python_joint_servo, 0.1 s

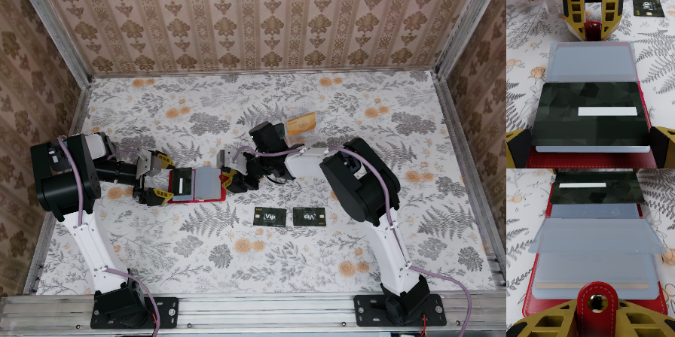R joints 38 129 79 1 -43 -38, 340 100 20, -3 83 -56, 100 4 0, 20. L joints 16 123 73 -62 60 117, 335 256 36, 6 -88 -46, -100 -6 -1, 84. Camera -162 -1 947, 50 3 -86, 0 -100 -3
right.servo_j([0.662, 2.252, 1.382, 0.023, -0.743, -0.655])
right.gripper.move(0.020)
left.servo_j([0.287, 2.153, 1.275, -1.085, 1.045, 2.037])
left.gripper.move(0.084)

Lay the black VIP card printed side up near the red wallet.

right.gripper.move(0.011)
left.servo_j([0.288, 2.154, 1.272, -1.101, 1.035, 2.049])
left.gripper.move(0.077)
